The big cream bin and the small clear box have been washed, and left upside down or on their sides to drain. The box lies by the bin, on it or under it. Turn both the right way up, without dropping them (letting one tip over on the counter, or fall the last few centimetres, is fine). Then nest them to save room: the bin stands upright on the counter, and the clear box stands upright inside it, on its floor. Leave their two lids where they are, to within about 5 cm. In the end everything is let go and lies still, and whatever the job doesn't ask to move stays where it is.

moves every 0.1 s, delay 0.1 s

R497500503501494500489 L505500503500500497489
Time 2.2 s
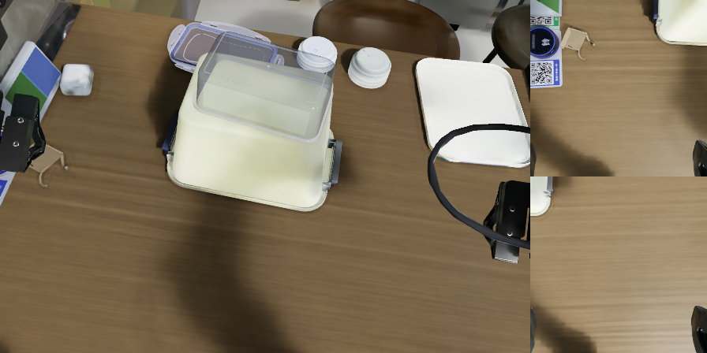C555 R575605310505589546599501487098 L440603329506587548599500488098

R494500507501489500489 L509499505500501494489
R488501521504477499477 L519499518501502487477
R483502533507467498483 L527497530502504481482
R480502543510460497478 L532496541503505477478
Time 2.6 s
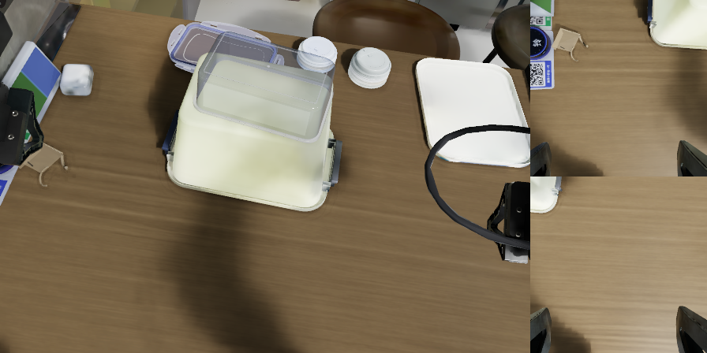C555 R574605314499587549600500502072 L443605334513587547599491488071

R477502546511456496486 L535494545503506475486
R474503548513454495481 L536493546504506474481
R472501550516454495487 L536492546504507474487
R471498550520454494482 L536494545503508474483
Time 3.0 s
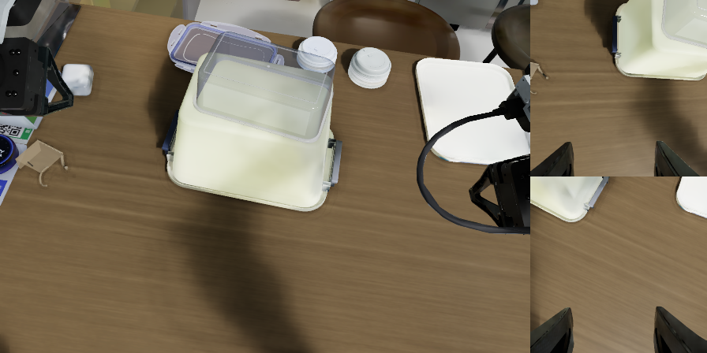C555 R569610329482583553591494541046 L451608350535580549594469484045

R470497550521455494488 L536495545502508475488
R470498548523455494483 L535498544502509475483
R469498548525456494488 L535499543502509475488
R468500546527457494482 L536501540501510475482
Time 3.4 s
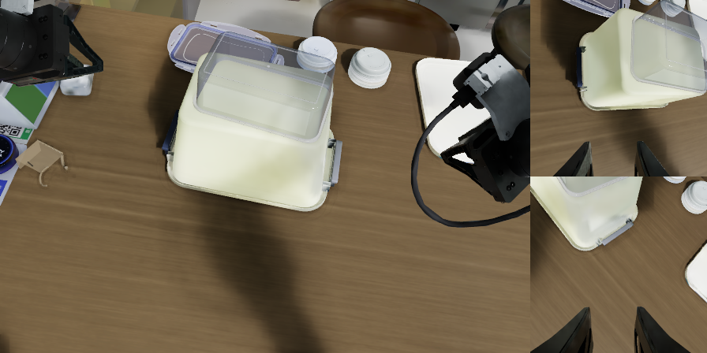C555 R563614345463574556566479572024 L458611367554569548583449478023

R467500545528458494487 L536503538500511475487
R466503542529459494483 L536506536500512475483
R466505541531460494489 L535509534500513476489
R464509538532461494500 L535513530500513476500
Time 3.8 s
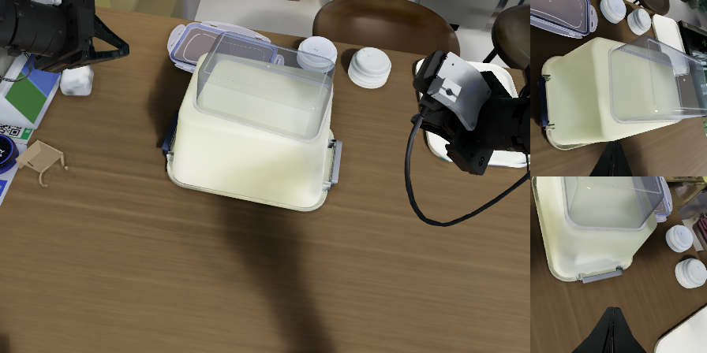C555 R556620360446562556534455583000 L466618382572555543568432472000

R462511536533462495500 L535516527500514477500
R462515532530467496500 L534521521499513479500
R463519528526471497500 L532526518499512482500
R468518520518480499500 L528524509499509488500
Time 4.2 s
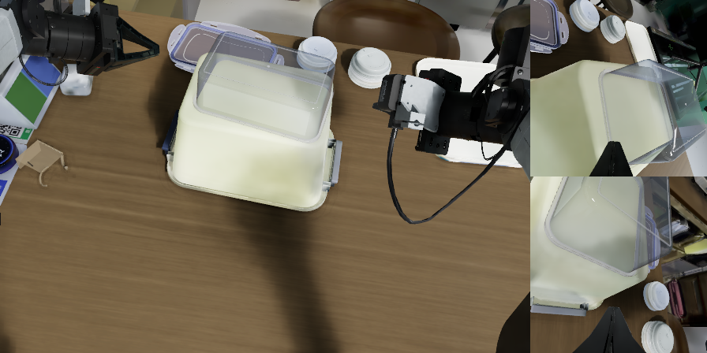C555 R546629372431550553505431572000 L473628393584539537551422464000

R472518514511487501500 L525524501498507492500
R480509506505492502500 L518515496498505495500
R486507500500495503500 L512509495497504496500
R491504499500496502500 L508505496498503497500
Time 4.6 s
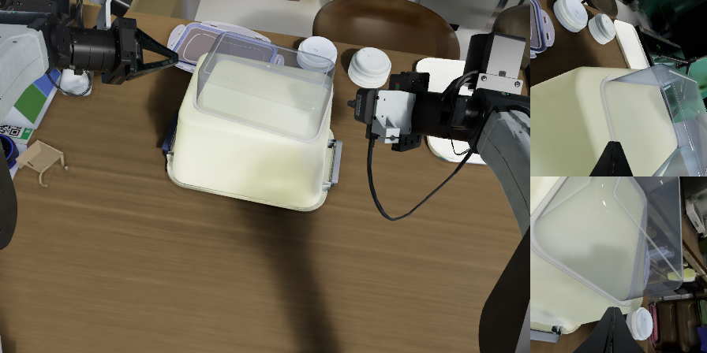C555 R541633375427546551498424565000 L478633394587535534546420463000

R492503499500497502500 L506504497499503498500
R492503499500497502500 L506505497499503498500
R492503499499497502500 L506504496499503498500
R493503499499497502500 L506504497499503498500
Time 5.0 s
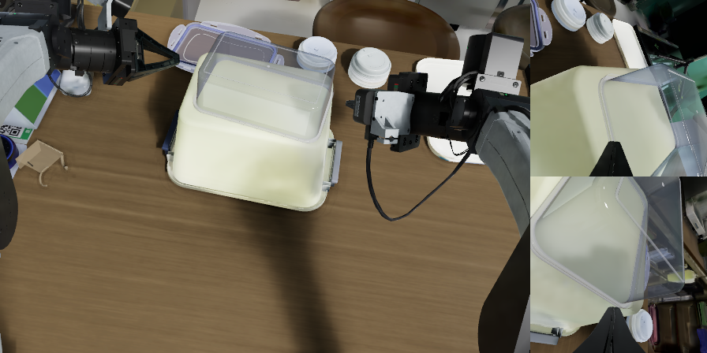C555 R541633375426545551498424565000 L478633394588534533545419463000

R495503499 L505503498
R498500500 L503502499
R499498500
hold
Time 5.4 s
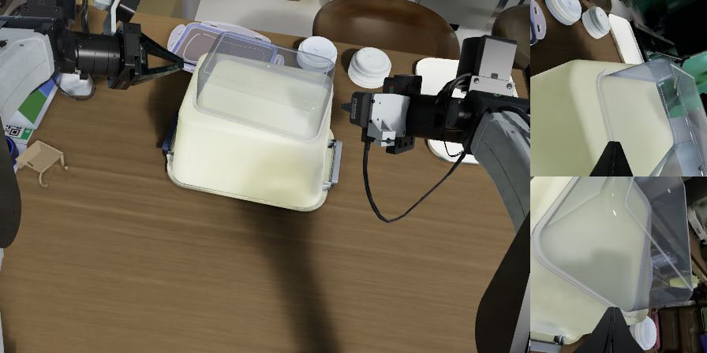C555 R539634375425544549498424565000 L480634393589533531543418463000

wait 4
R500498501
R500498501
R500498501
R492502504 L508502497
R484505507 L516506495
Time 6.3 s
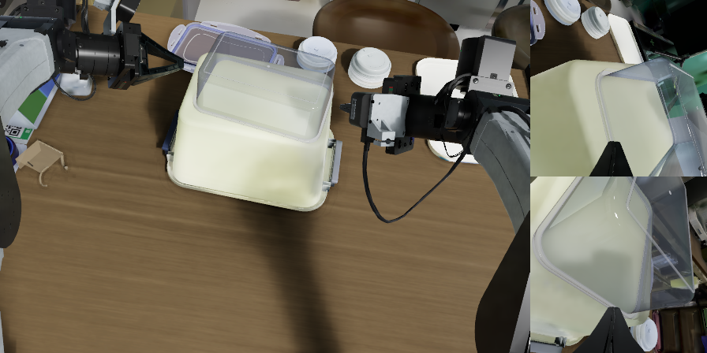C555 R539634375425544548497424565000 L480634394589532531543419460000

R475503504501498502500 L526505485497503499500
R471503499499496503500 L532496478495506497500
R471502494498494505500 L532485476496509495500
R466500490498491506500 L536479471496511493500
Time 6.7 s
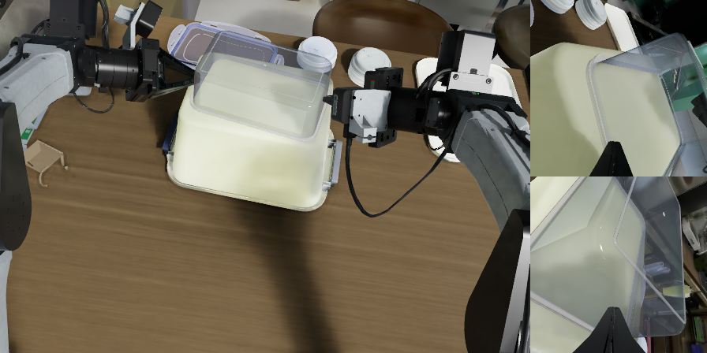C555 R533632377423542548496421561000 L486639391590532528541418461000

R462488486497490508500 L538467466494512493500
R459477482495490510500 L540455460491513492500
R459471472485494515500 L537447452481511493500
R459464464477497519500 L535440447474508493500
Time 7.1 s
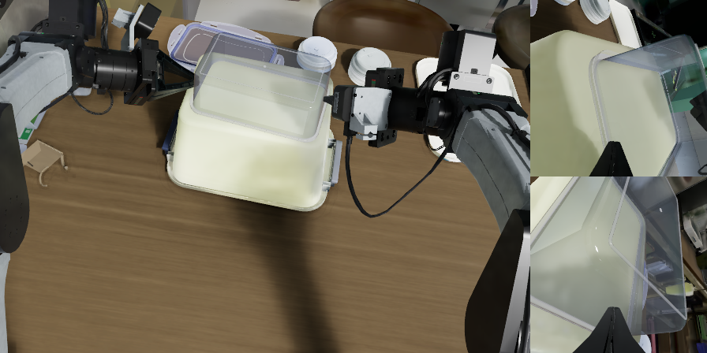C555 R533632376423543547500426567000 L485639388589537526543414474000

R460460457472499522500 L534434446472506493500
R461461455469501523500 L532432449473504493500
R463466453467502524500 L530432450473502493500
R465473451465503524500 L528432449473500494500
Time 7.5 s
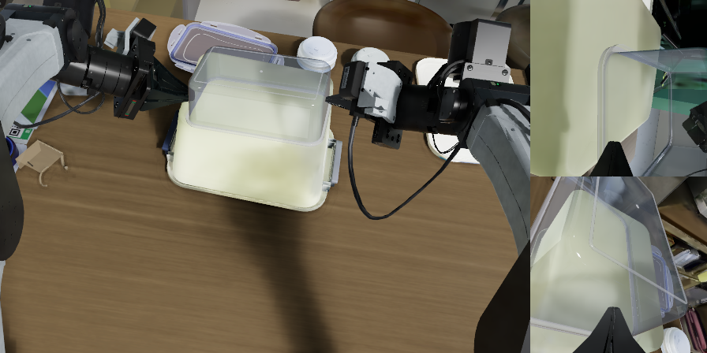C555 R531623367421544544518449584000 L485635376587547514546412514000

R468480448463504524500 L526433448473498494500
R471484448462505523500 L525435447474496494500
R474493447462506523500 L524445446473495494500
R476500447463507522500 L522455444471494494500
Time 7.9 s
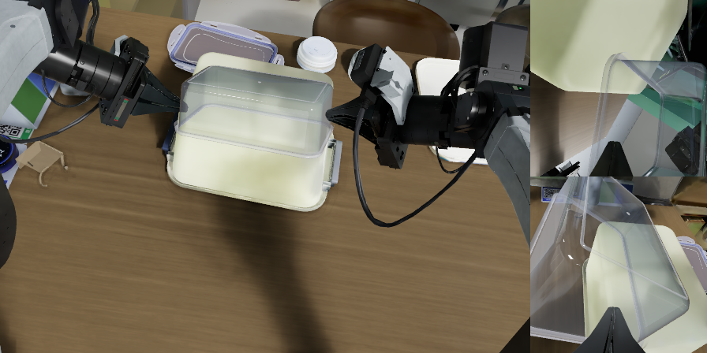C555 R529619354419544538536486592000 L483629365583556507546426548000

R478510447462508521500 L521472441468493495500
R479516447461508521500 L520486440466492495500
R479518448462508521500 L519496441464490497500
R480517448463509521500 L517498442463489498500
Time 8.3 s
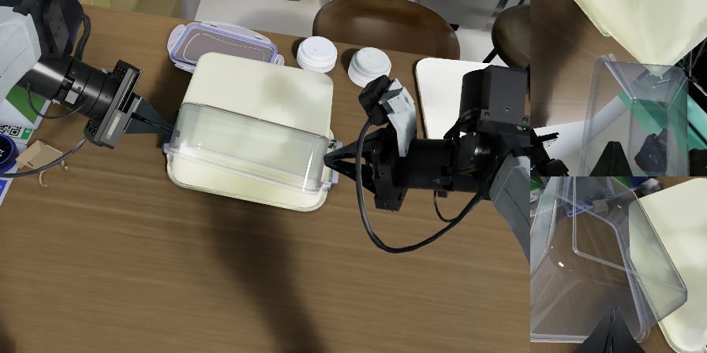C555 R529627340418547532548528583000 L482632351580560498540449576000

R481514450464510520500 L516498444463489499500
R482513452465510520500 L515499447464488499500
R483513455466510520500 L515502451464487500500
R484514456466511520500 L514504453464486501500
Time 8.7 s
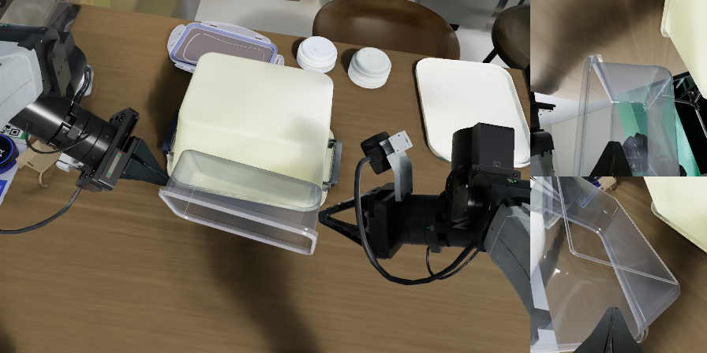C555 R528637327417549527555562556000 L481640336577562486531483594000

R484514460466511519500 L512506456463485502500
R485514462466512519500 L511507459463485503500
R485515466466512518500 L511509464463485504500
R486515469466513518500 L510511467463485505500
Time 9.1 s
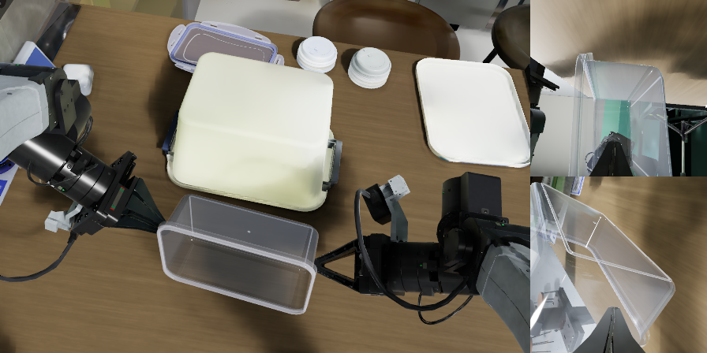C555 R528648316416551521554582519000 L480648325575561475517520597000

R487515474467514518500 L510514472462485506500
R489515478466514517500 L510519476460485507500
R490514483468514517500 L511521481462486508500
R491515487469513516500 L510520484464487508500
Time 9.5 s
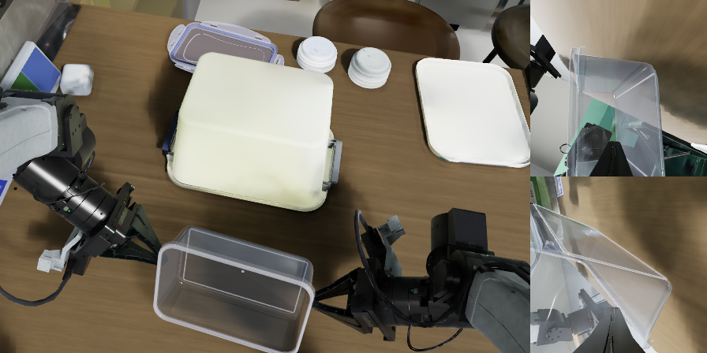C555 R527657310416551517548586481000 L480656319573558464501552586000

R491513490472512515500 L510516488468489508500
R491511492475511513500 L510514491471490508500
R494511503483507511500 L513513502479493505500
R495513513490504510500 L515515514487495502500
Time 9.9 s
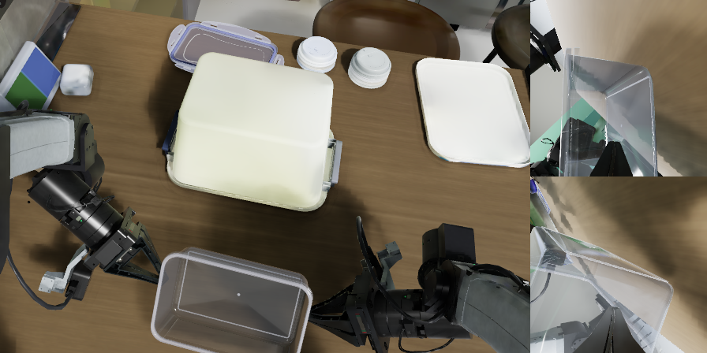C555 R527664308415551514540579454000 L480664317572553456489572569000

R504516515496503505500 L505517517494498503500
R513514516500503500500 L494518515497500505500
R524503508503501499500 L480507512499500505500
R534495503506500498500 L468499512500501505500
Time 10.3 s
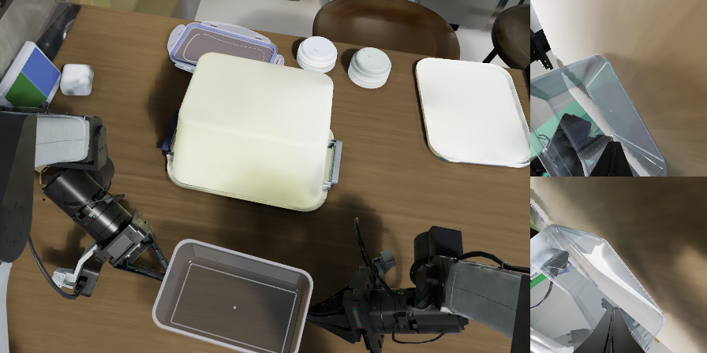C555 R530670312414550512536576445000 L480670322571553453488574566000

R533492501507500498500 L466493510500500504500
R527493501508499497500 L469495509501500503500
R517497501507498497500 L480498504
R510500501506498497500 L488499502
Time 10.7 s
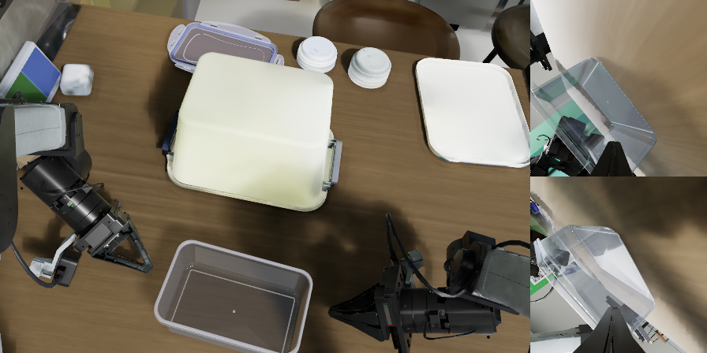C555 R538667311414548514534577446000 L472668324571554454486574566000

R506501501505499497500 L492499501
R505501500503500497500 L493499501
R505501500502500498500 L493499501498500503500
R505501500502500498500 L493499501498499503500
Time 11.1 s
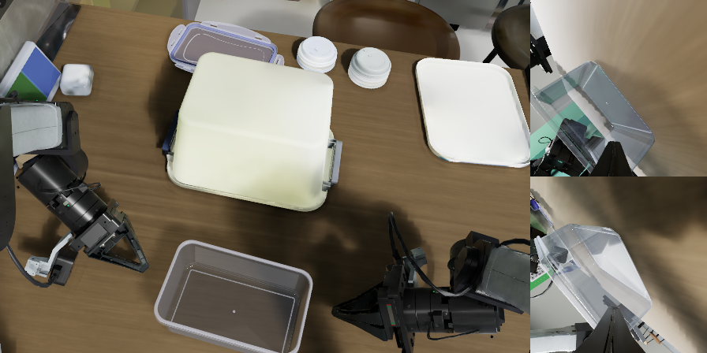C555 R538668312414549514535578448000 L471668324570554454487574566000

R504500500502500498500 L494500501
R502500500 L496500501
L498499500
hold
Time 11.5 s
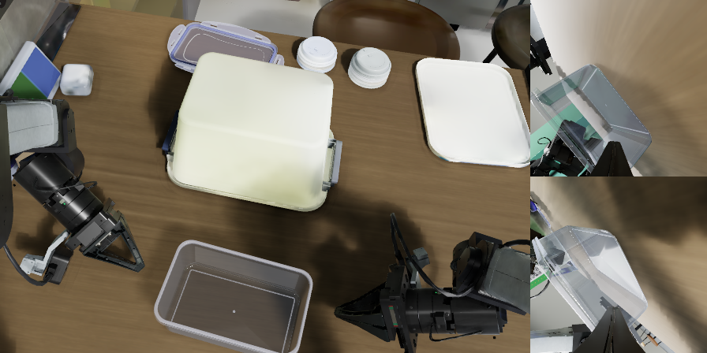C555 R539668311414550514536578449000 L470668324569555454485574566000

hold
hold
hold
hold
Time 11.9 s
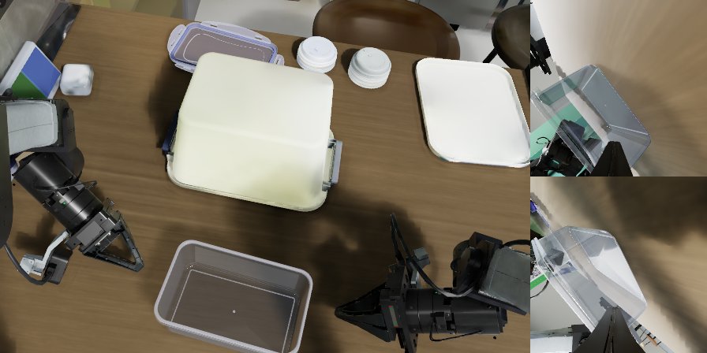C555 R539668311415550515537578449000 L470668324569555453484574565000

hold
hold
hold
hold
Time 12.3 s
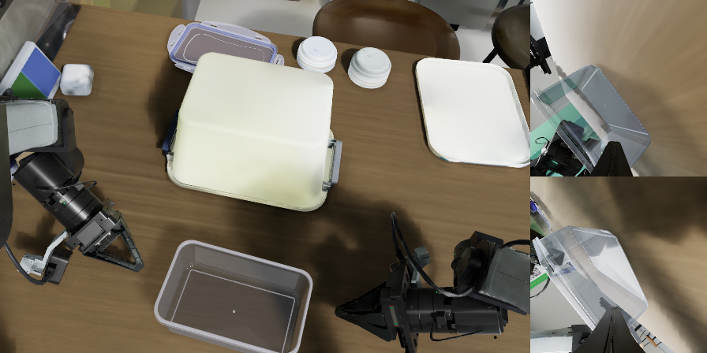C555 R539668312415550515537578449000 L470668324569555453484574565000

hold
R501500507498503501500 L499488500505500498500
R503501515497507502500 L498477501510499496500
R508501535499511503500 L500475517524499493500
R512501551500513505500 L503475533535498490500
R514500560501513507500 L506482548541499489500
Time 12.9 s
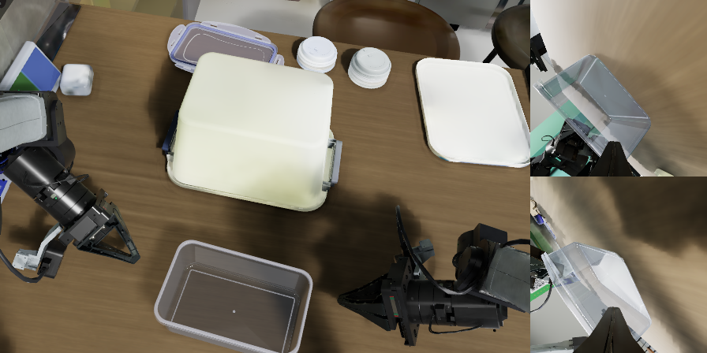C555 R542668322417550525535581452000 L468664330571561466485561578000

R513501561501512509500 L507485553541500488500
R511500558502511509500 L507483558542502488500
R509498557503509510500 L507478562543503488500
R506496553503507511500 L507471565544504489500
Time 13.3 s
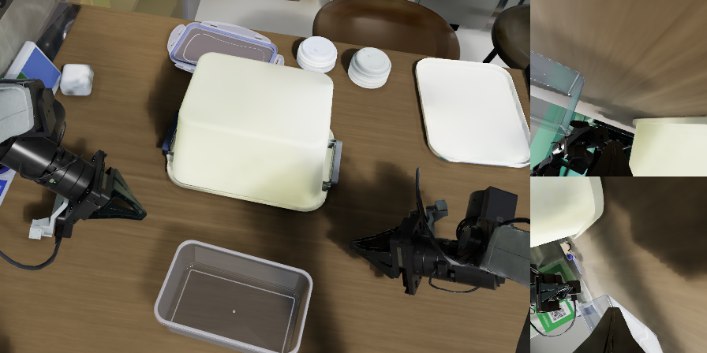C555 R548667343420544541527587459000 L469664349576564495487523597000

R504496551503506511500 L508469564544505490500
R501495548504504511500 L508469561543506490500
R499495546504502511500 L507469558542507491500
R497495543504501511500 L507472553541509491500
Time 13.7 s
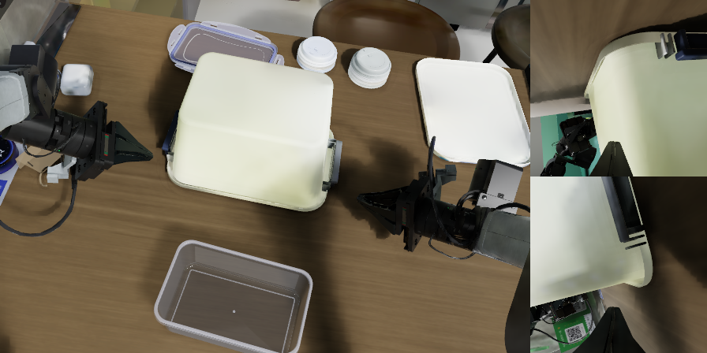C555 R552664361421532552520594472000 L469655371580555523491474596000

R496496541504500510500 L507476550540510492500
R494497537504498510500 L508481544539511493500
R492498534505497509500 L508483541540511494500
R489501530506496508500 L509490535540512495500
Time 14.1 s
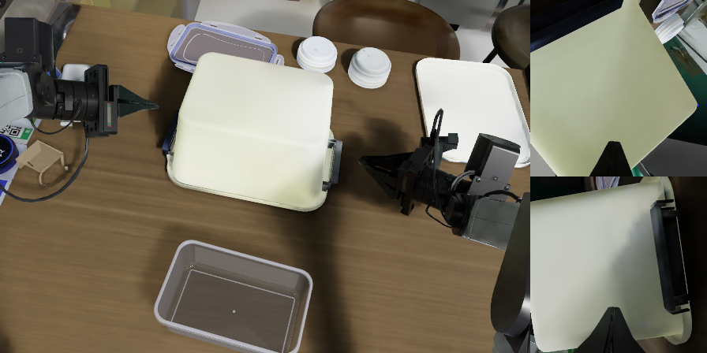C555 R553659375420520557515598488000 L470649389584537538496433574000

R487503528506496508500 L509498530539513496500
R484509522505496506500 L510518518532513497500
R482514518504496504500 L510533509527512498500
R483517511501497503500 L509539500517509499500
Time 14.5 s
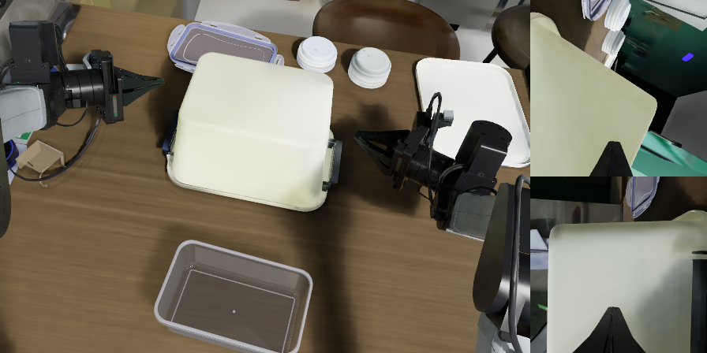C555 R550657383418508557513599504000 L471652399589519542500409541000

R485517508499498502500 L508540494508507499500
R490515505497499502500 L507527492503505500500
R493513505497499501500 L507516492502504500500
R495512505 L506508493503504500500
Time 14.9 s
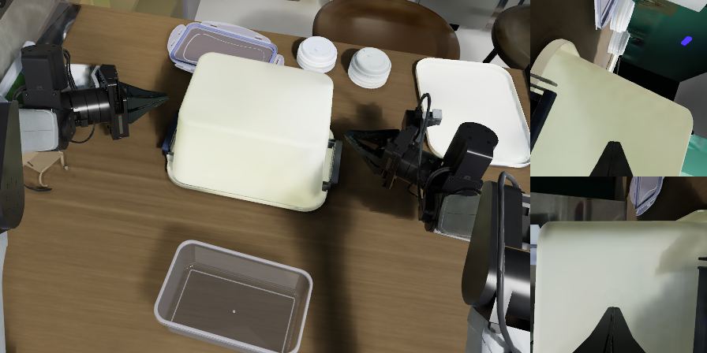C555 R547658384417507555512599505000 L471660399590517540501407537000

R495512505 L506506494503503500500
R495513504 L506507494503503500500
R495513504 L506508494502503500500
R495512502 L505508495
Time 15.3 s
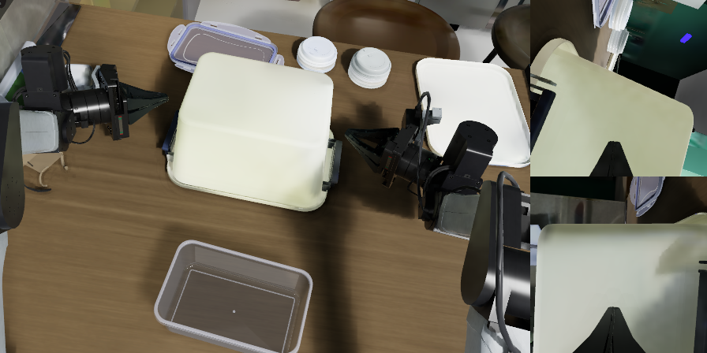C555 R547659384417507555511599504000 L471660399590516540501406535000

R496508502 L503506496
R499502502 L502503498
L502500499
hold
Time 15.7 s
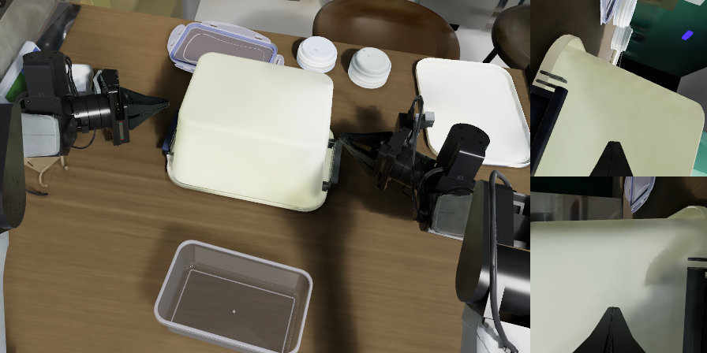C555 R546661385416508554511599503000 L472662398591515539502406534000

hold
hold
R495503500 L510503498
R489506501 L519505495
R478507497500497501500 L529507488497504499500
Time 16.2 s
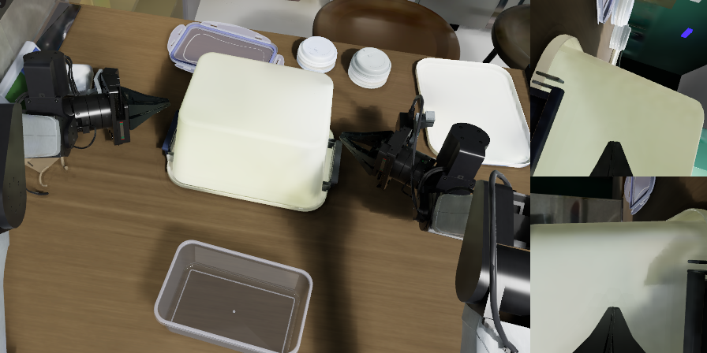C555 R545661385417508555511599504000 L474662397591514538502405530000

R469507493499494501500 L535506483495507499500
R464506488498491502500 L534502480495509498500
R461505484498488502500 L535499476496512497500
R450505479498484502500 L545498468495517496500
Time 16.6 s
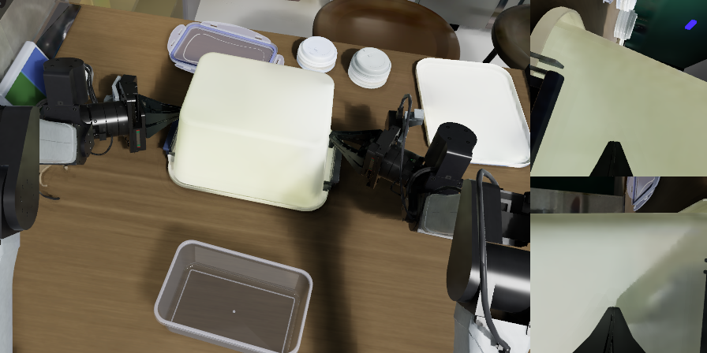C555 R542661385416507554511599505000 L479663395593515535503405532000

R439504475498480502500 L555497460494522495500
R430502471500477502500 L563494454495526494500
R421500468501473502500 L572491447496530493500
R420489462511472497500 L569481442508531494500
